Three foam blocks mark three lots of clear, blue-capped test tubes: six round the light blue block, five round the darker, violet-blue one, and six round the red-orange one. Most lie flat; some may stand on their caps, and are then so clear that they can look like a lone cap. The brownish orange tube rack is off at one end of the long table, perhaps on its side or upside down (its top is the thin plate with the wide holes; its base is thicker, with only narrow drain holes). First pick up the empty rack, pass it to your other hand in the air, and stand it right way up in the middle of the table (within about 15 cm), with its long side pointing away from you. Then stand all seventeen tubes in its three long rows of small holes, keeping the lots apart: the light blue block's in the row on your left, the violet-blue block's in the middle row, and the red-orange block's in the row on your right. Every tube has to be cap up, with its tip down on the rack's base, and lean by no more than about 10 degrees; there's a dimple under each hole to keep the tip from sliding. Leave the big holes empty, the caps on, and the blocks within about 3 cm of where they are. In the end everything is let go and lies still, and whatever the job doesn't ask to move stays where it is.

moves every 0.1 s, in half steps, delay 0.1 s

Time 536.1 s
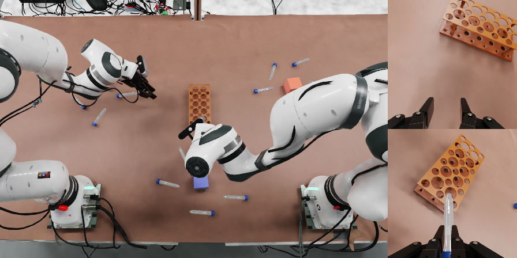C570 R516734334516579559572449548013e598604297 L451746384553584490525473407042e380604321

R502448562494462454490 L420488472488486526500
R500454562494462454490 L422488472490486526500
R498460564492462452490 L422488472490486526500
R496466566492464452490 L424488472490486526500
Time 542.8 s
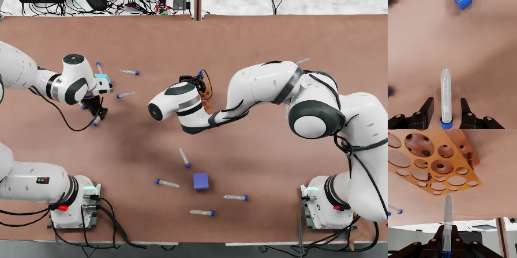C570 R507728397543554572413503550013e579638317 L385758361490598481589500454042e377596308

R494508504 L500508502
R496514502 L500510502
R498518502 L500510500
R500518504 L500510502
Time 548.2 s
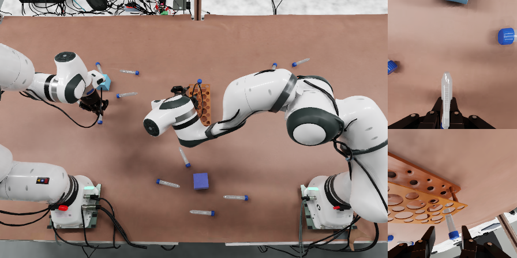C570 R498734382535560572426471560042e576637314 L387755364499599484600502508013e377595306

R524490482494502500500 L508480484
R522490484 L506482486
R518494486 L506484490
R514502488 L504490494
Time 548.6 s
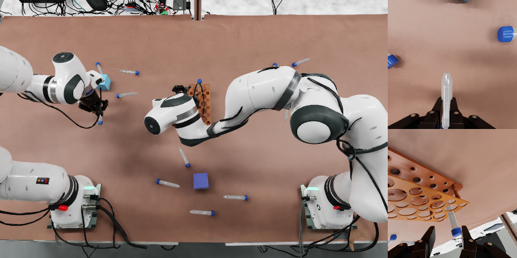C570 R499733381536561570427471562042e577635314 L388754362500599485599501511013e377594303

R508508492 L502496498
R502510496
R498508500 L500506502
R494504504 L500506502
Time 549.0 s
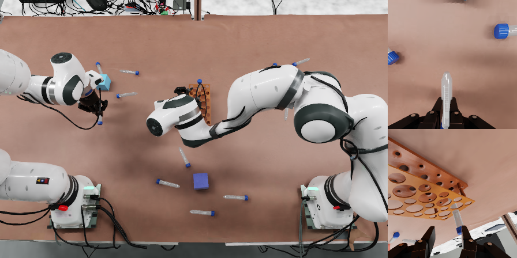C570 R501733380536562570426473562042e579633314 L388752362501599486599501510013e377593301

R494502504 L500506502
R494502504 L498506502
R494502504 L498506502
R494502504 L498506502
R494502504 L498506502
R494502504 L498506502
R494504504 L500506502
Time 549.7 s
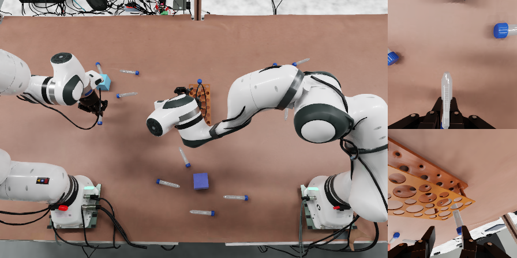C570 R501733380536562570426473562042e579633314 L388752361501599485600501510013e377593301

R496504502 L500504504
R496506502 L502502506
R498506500 L502500504
R498504500
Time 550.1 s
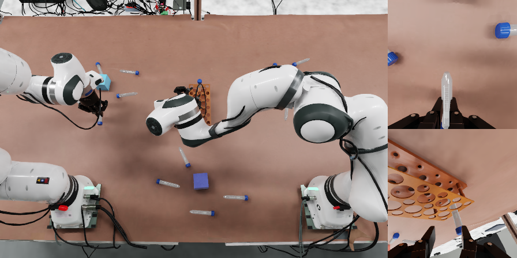C570 R501733380536562570426472562042e578633314 L388753362501599485600501510013e377593302

hold
hold
R498496500
R498494500
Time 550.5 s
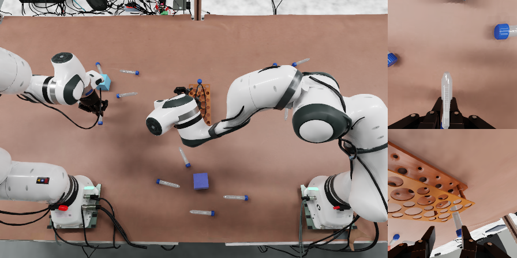C570 R501734380536562570427473562042e578634314 L388753362501599485600500510013e377594302

R500496500
hold
R502496502
R502496502
R500494486502504508500 L504498500500484500490
R498490472502508518500 L510500500500468500490
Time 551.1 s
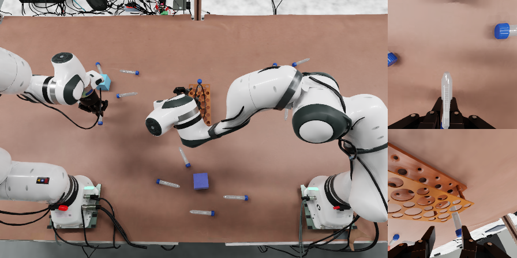C570 R500734380536562570427472562042e578634314 L388753362501599485599500510013e377594302

R496490456504514526500 L512500500502454500490
R498488442502516530500 L516502500502446500490
R504486434502516532500 L516506502502442500490
R510486430500518532500 L516508502502442500490
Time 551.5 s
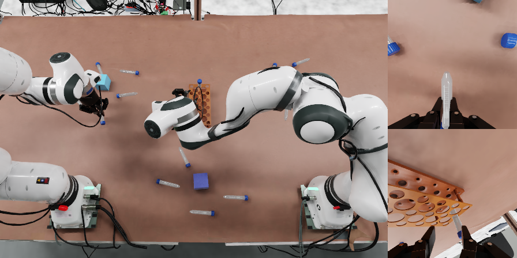C570 R498734376533564569434463565042e578633313 L390753362505599484595500530013e377594302

R514484430500518532500 L512510502502442500490
R518484432500518532500 L510514502502442500490
R518488434498518532500 L506518500502440500490
R520490434498520532500 L504520500500440500490
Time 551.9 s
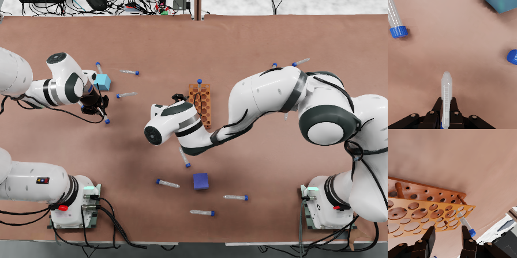C570 R496733367529568568446453570042e579629311 L392753362511598486583499556013e377594302

R522492434498520532500 L502518498500440502490
R522492434496520532500 L498518500498442502490
R522492434496520532500 L496516500498442502490
R524492436496522530500 L496514500498442500490
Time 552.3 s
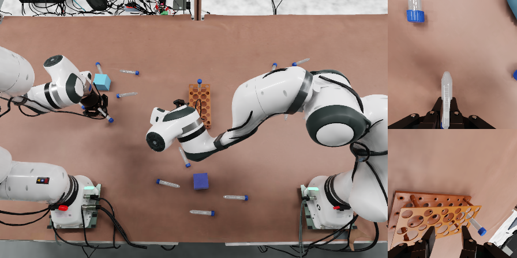C570 R495733359525571566460446574042e581625310 L393754362517598487564499577013e377594304

R524492436496522530500 L494516498500458502490
R524492436496522530500 L492518498500474504490
R522494434496522530500 L490520498502484506490
R524494436496522530500 L492520498502490506490
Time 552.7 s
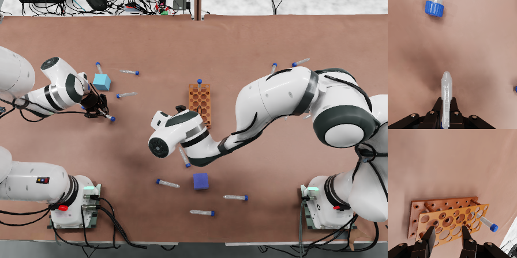C570 R494733351520575563476441577042e583622308 L394755362520597489549500587013e377595305

R524494436494524530500 L492520500502492504490
R526494436494524530500 L494520500502494504490
R526494436494524530500 L494518502504494504490
R526494438494524528500 L492516502504494504490
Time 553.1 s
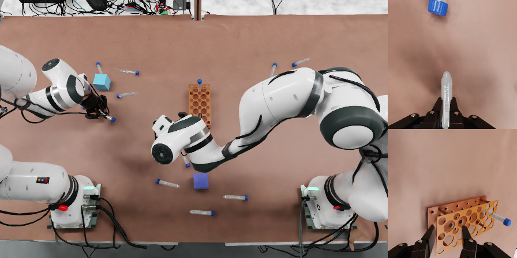C570 R493734343516578560493440580042e585619307 L394757362520597488548501588013e377595306

R526494438494524528500 L492514504504496504529
R526494438494524528500 L492512502504496504529
R526496438494526528500 L492510504504496504529
R526496438494526528500 L492510504504498504520
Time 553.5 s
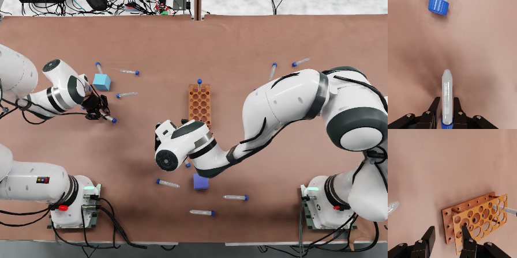C570 R493735335512581557510442581042e586617305 L394758362520597489547501588028e377596307

R526496438494526526500 L492510502504498504508
R526498438492526526500 L492508500
R526498440492526526500 L494486496
R526498440492526526500 L496464496
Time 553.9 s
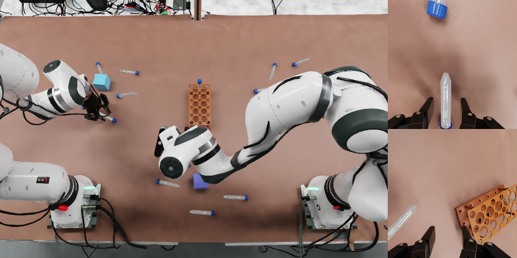C570 R492737326507584554527447580042e587615304 L393759363519598490546500589042e377596307

R528498442492526526500 L518448480492500510500
R528498442492528526500 L536434460484502516500
R528494458494520518500 L536438460486504516500
R528496460494520518500 L540436448486506524500
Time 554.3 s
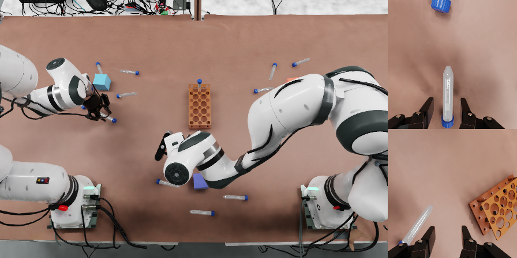C570 R492739318503587550542454578042e588614303 L396756361515598486546505589042e378595305

R526498458494522520500e524468474 L538440436484508534500
R526496464494518516500e522470476 L524450442486506530500
R526496462494520516500 L518456444492506536500
R526496462494522518500 L506460448494506544500
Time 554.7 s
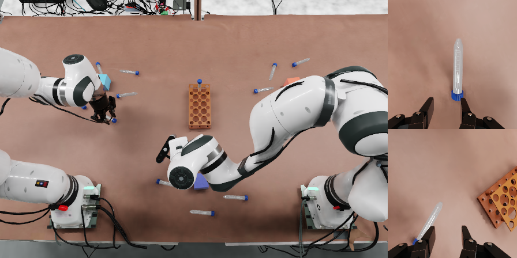C570 R492741313500588547552460576042e588613302 L402751354502598479547518586042e380592298

R524500462494526522500 L496466452500506552500
R524502460492528522500 L492468458508506556500
R526504464492528522500 L488472476518508556500
R524504470492528522500 L480474490524508554500
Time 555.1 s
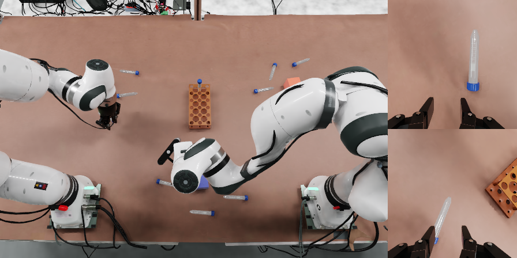C570 R491743307496590543564469571042e589612301 L404749346479595479544529585042e383592296

R524504474492530522500 L478478508530508550500
R524504478492530522500 L476484520534508548500
R522502482494528522500 L478490532540508544500
R522502486494528524500 L484494540544508540500
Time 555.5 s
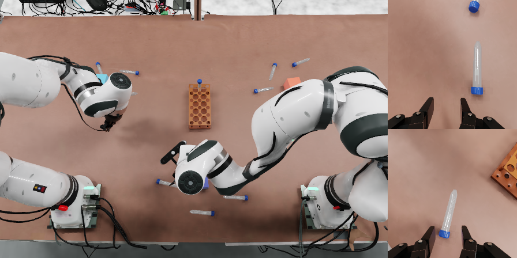C570 R491746303493592538576480562042e589612301 L403748345458590494542526587042e386592295

R520500492494526522500 L490498546542508532500
R522496496496522520500 L496498548540508526500
R522494500498518516500 L496494548534506522500
R522490500498514512500 L496492544528504518500
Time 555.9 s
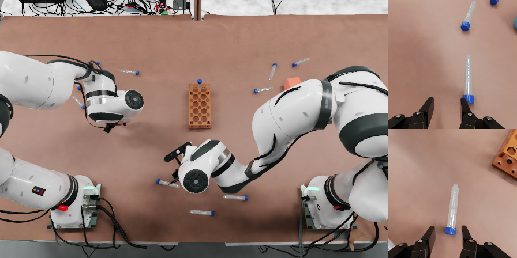C570 R491748301489593535584490553042e589612301 L402749349447584512542514589042e389593297

R520488500498512512500 L496490542526504516500
R520488500498514512500 L498488542524506514500
R522490502498514512500 L498488542526506514500
R522490502498514512500 L500488542526506512500
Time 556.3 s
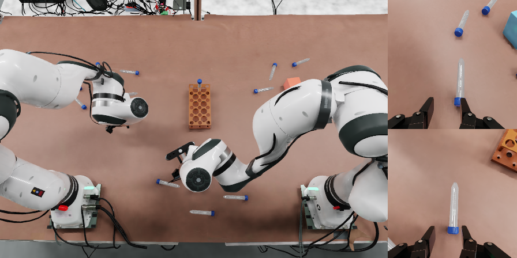C570 R491749301487593533587495548042e589612302 L403750352444580520543507590042e391595300

R524488504500510510500 L498486538522506512500
R524486504502508508500 L496486532516504510500
R524484504502504506500 L494484528514504510500
R522484502502504506500 L492484528512502508500
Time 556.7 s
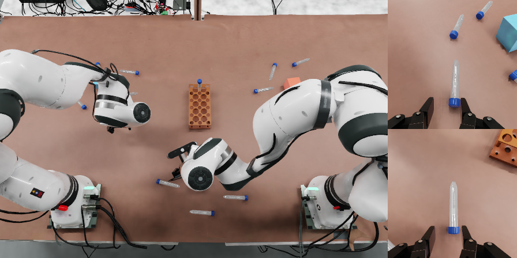C570 R491750301486594532590498544042e589612302 L404750354443578526545503589042e392595301

R522484502502502504500 L492484526512502508500
R522484504 L492484526510502508500
R522484504 L494488520508502506500
R518488504 L498492514506502504500
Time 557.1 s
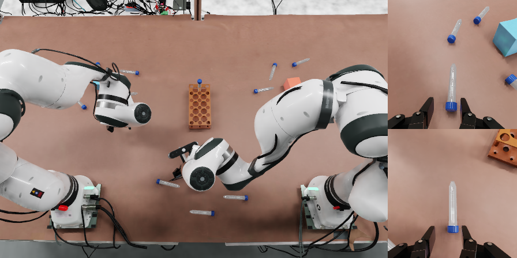C570 R492749300485593532590499544042e590611301 L403749356441576529545501589042e393596301

R512492504 L496498508
R504498502 L496500502
L496502500
R494506498
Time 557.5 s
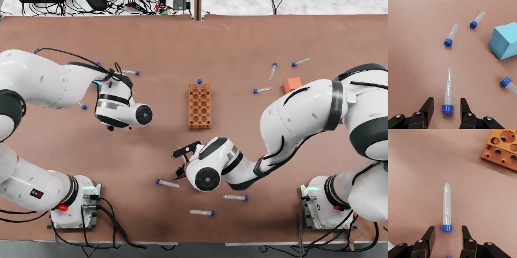C570 R494747301484593534590499543042e592609299 L403748357440574531546500589042e393596301

R494506496
R494506496
R494506496
R494506496
R494506496
R494506496
R494506498
R490524500
R488538504
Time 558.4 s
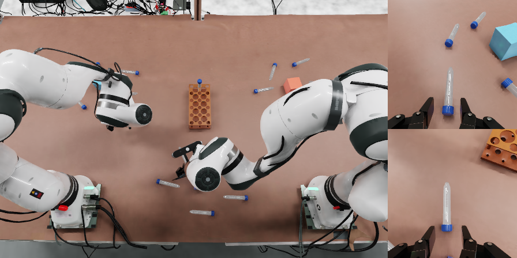C570 R495747301484593534590499544042e592609300 L403748357440574531545500589042e393596301

R486546508
R486548508
R486542508
R484532506
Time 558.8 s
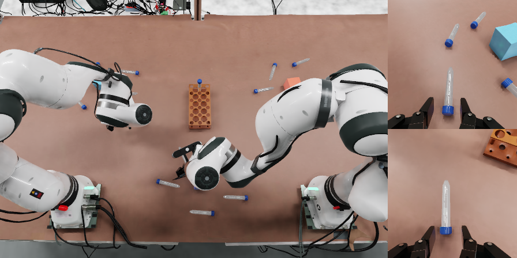C570 R494753302485593533590499544042e590612302 L403748357440574531545500589042e393596301

R486524504
R486518504
R488512502
R490506502
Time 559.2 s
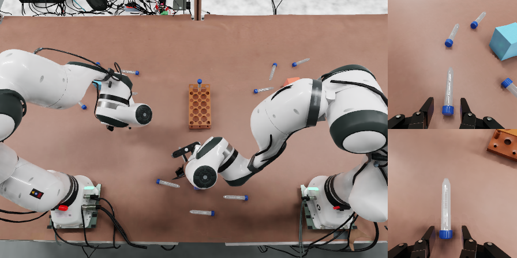C570 R493757303485593532590499544042e587615304 L403748357440574531545500589042e393596301

R492504502
R492502502
R492504502
R492508502
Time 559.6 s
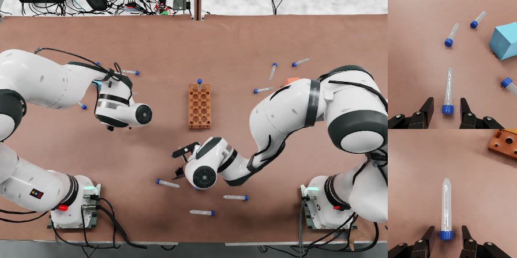C570 R493757303485593532590499544042e587616304 L403748357440574531545500589042e393596301

R494510500
R496512500
R496510500
R496506500
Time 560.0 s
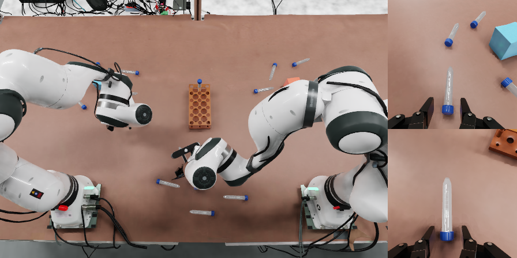C570 R493759303485593533590499544042e586616304 L403748357440574531546500589042e393596301

R494504502
R494502502
R494500502
hold
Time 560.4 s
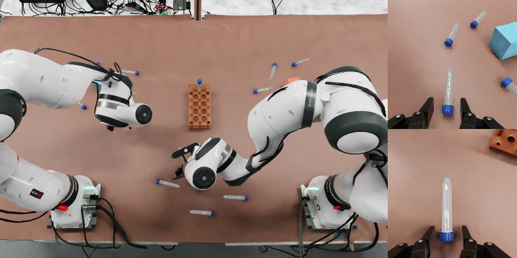C570 R493759303485593533590499544042e586617304 L403748357440574531546500589042e393596301

R498500500502500502460
R500500500500500500460
R502500500500500500460
R502500500500500500476
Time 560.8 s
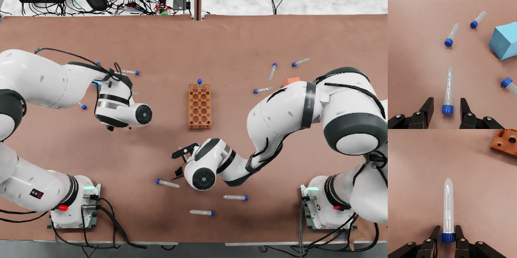C570 R492759303484593533590500544022e585617304 L403748357440574531546500589042e393596301

R502500500500500500480
R502500500500500500480
R502500500500500500480
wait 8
R502482500
R502464500
R504460514504492494490
R508456528510482488490
R512454546516472480490
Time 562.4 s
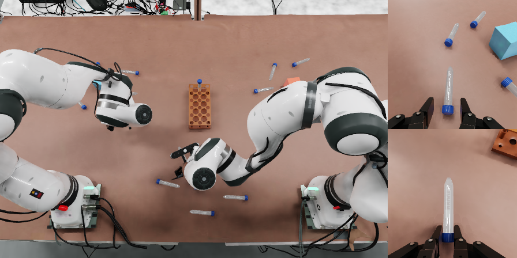C570 R491758303483593534589500545020e585616304 L403748357440574531546500589042e393596301

R518454560520464474490
R520454566522460470490
R520454568522460468490
R520454566522460466490
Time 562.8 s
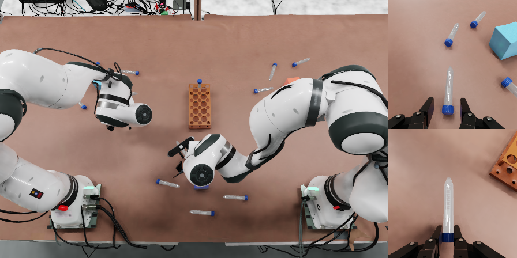C570 R492755312486591540579486559020e587615304 L403748357440574530546500589042e393596301

R520454564520460464490
R520454562520460464490
R520454562518460462490
R520454564518460462490
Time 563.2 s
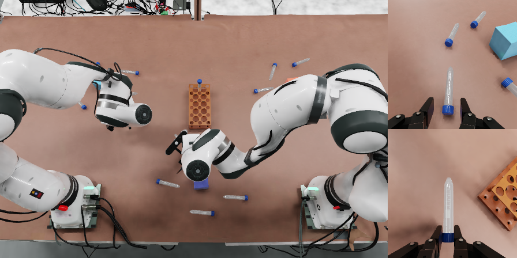C570 R494751321491587548562468571020e588614304 L403748357440574530546500589042e393596301

R520454564518460460490
R522454564518460460490
R522452564518460460490
R520452566516462458490
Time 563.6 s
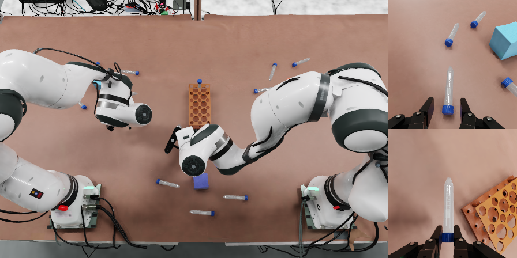C570 R496747331496584554540452578020e589614305 L403749357440574530546500589042e393596301

R520452568518462458490
R518450570518462458490
R516452570516462458490
R518452570516462456490
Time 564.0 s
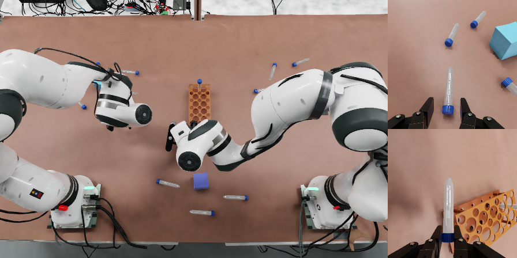C570 R498743340501580560516440579020e589614305 L403749357440574530546500589042e393596301

R518452570516462456490
R516450570516462454490
R516450568516464454490
R516450568514466452490
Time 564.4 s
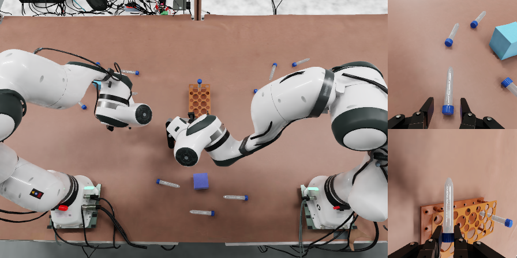C570 R499738349504574567489434574020e589614305 L403749357440574530546500589042e393596301

R516450566514466452490
R516452564512466450490
R514452562512468450490
R514452562512470448490
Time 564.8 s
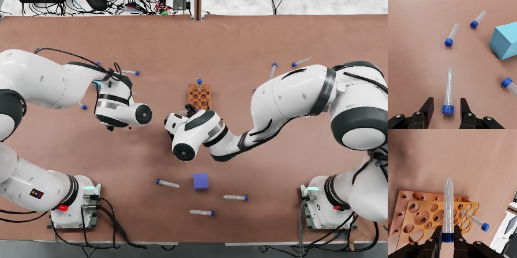C570 R501733359508568573463435566020e589614306 L403749357440574530546500589042e393596301

R512452560512470448490
R512454558510470446490
R510456556510472446490
R510456554508474446490
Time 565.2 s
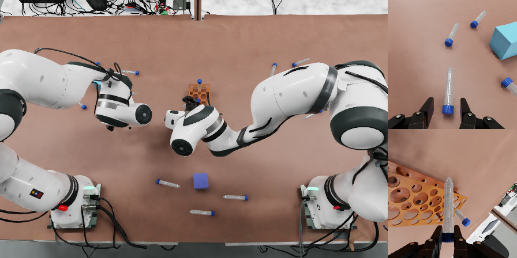C570 R503727368512562578439442555020e590614306 L403749357440574530546500589042e393596301

R508456552508474444490
R508456552508476444490
R508458550508476444490
R506458550506478442490
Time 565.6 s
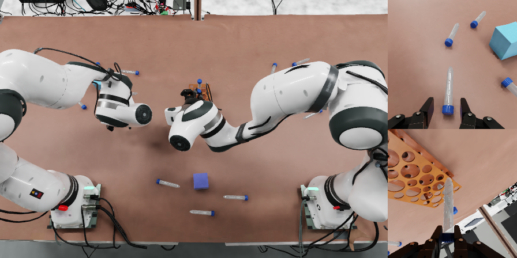C570 R504720376515554583420457543020e589614306 L403749357440574530546500589042e393596301

R506460548506480442490
R506458546506482442490
R506458544504482442490
R506462540504484444490
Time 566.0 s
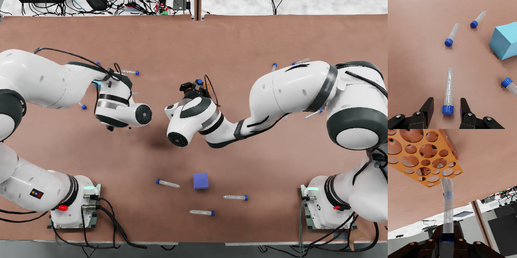C570 R505714383519547586408478532020e589615306 L403748357440574530546500589042e393596301

R506464536502488448490
R506476524502492462490
R502486512500498476490
R502494506500500484490
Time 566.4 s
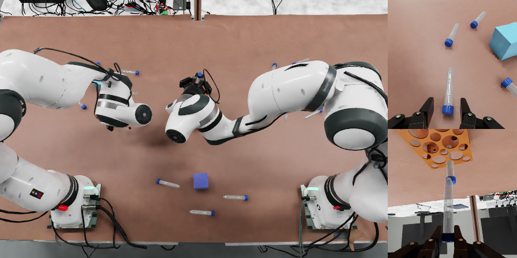C570 R506710387521541589403496525020e588616306 L403748357441574531546500589042e393596301

R502496502498500488490
R502496504498500488490
R502496504498502488490
R502496504500502490490
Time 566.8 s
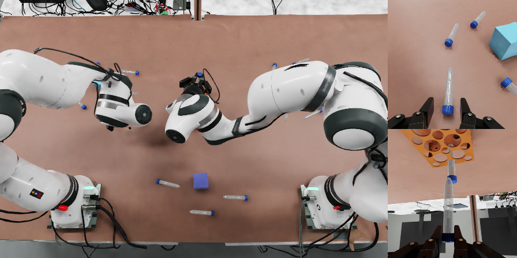C570 R506709388522541589403498524020e588616306 L403748357441574531546500589042e393596301

R500500500498502494490
hold
R502502498
R504502498
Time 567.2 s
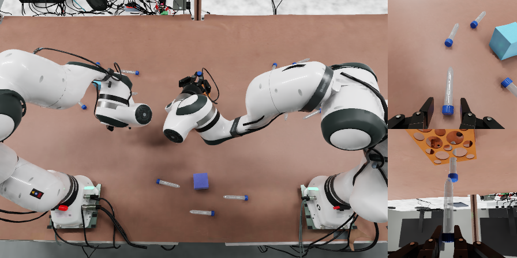C570 R505709388523540589403502524020e587617306 L403748357441574531546500589042e393596301

R504500498
R504500496
R504500498
hold
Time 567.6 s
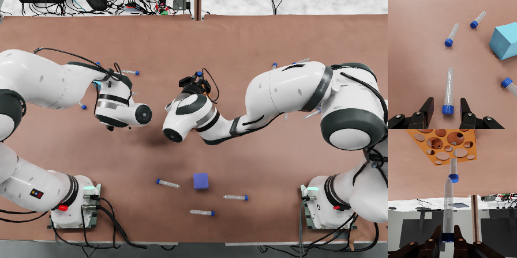C570 R506709388524540588403502525020e587617307 L403748357441574531546500589042e393596301

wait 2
R502528500 L496514502
R504556500 L494528504500502500500
R504564500502500500490 L494532504
R500568500 L494542506
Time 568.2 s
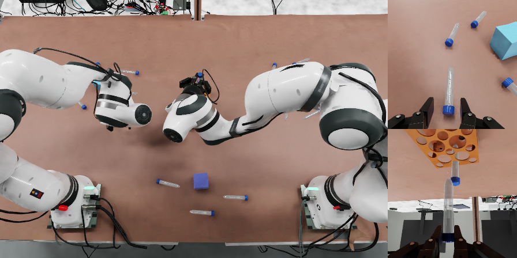C570 R507712388525541588403503526020e586618307 L403749357441575531546500589042e393596302

R496560502504498504490 L494550508
R490542504506498506490 L494554508
R486526508506498506490 L494554508
R486514508508498508490 L496546510
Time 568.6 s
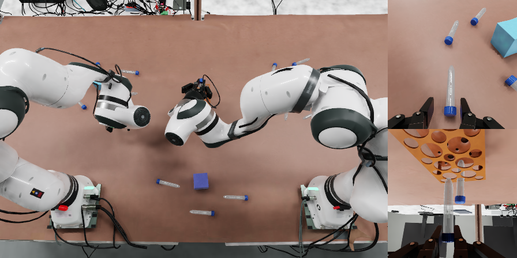C570 R508721387526542587404506526020e584621308 L401752356441575531548501588042e393597304

R486508508508498508490 L500536514
R486504508508496508490 L504528516
R488502508508496506490 L506524516
R488504508506496506490 L508524514
